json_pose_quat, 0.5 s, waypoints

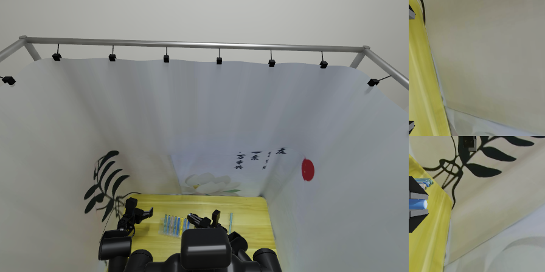R 321 63 140, 54 83 -13, 67 -51 -53, 12. L 363 325 220, 79 -23 -57, -28 -96 0, 107. Camera -53 22 1297, 66 -3 -75, -1 -100 3
{"right": {"position": [0.321, 0.063, 0.140], "rotation": [0.466, -0.734, -0.162, -0.468], "gripper": 0.012}, "left": {"position": [0.363, 0.325, 0.220], "rotation": [0.063, 0.876, -0.125, 0.462], "gripper": 0.107}}

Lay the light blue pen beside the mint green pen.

{"right": {"position": [0.321, -0.038, 0.133], "rotation": [0.390, -0.838, -0.082, -0.372], "gripper": 0.000}}
